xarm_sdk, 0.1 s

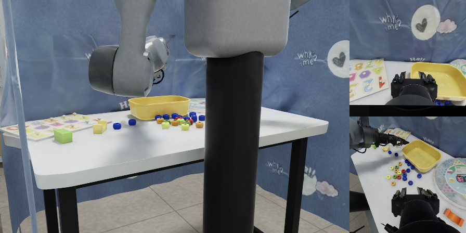R 349 -239 130, 20 49 -85, 79 -59 -16, 41. L 522 39 95, 83 -7 -55, -2 -99 10, 50. Camera -556 464 268, 85 -48 -22, -49 -87 0
right.set_servo_cartesian([349.2, -238.7, 129.6, -169.5, -30.6, 47.7])
right.set_gripper_position(395)
left.set_servo_cartesian([522.1, 39.2, 94.8, 169.4, -56.3, 7.8])
left.set_gripper_position(472)

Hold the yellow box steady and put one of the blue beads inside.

right.set_servo_cartesian([355.7, -231.1, 124.8, -171.3, -25.9, 53.6])
right.set_gripper_position(388)
left.set_servo_cartesian([529.9, 37.9, 82.9, 170.8, -56.5, 6.4])
left.set_gripper_position(463)
